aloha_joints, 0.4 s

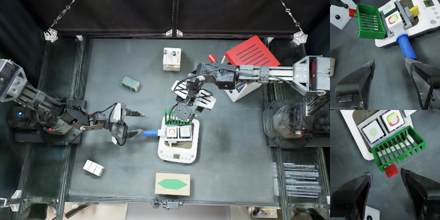R joints -10 10 6 13 69 -76, 28 -54 143, -19 10 -98, 47 88 0, 46. L joints -18 -6 69 -40 -37 51, -19 127 83, 11 -86 -50, -88 14 -45, 51. Camera -250 27 990, 30 1 -95, 2 -100 0
[-0.318, -0.108, 1.204, -0.694, -0.652, 0.897, 0.81, -0.176, 0.177, 0.105, 0.229, 1.211, -1.319, 0.73]

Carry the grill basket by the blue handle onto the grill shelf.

[-0.793, 0.322, 0.993, -1.224, -1.212, 1.109, 0.80, -0.367, 0.356, -0.080, 0.458, 1.472, -1.957, 0.71]
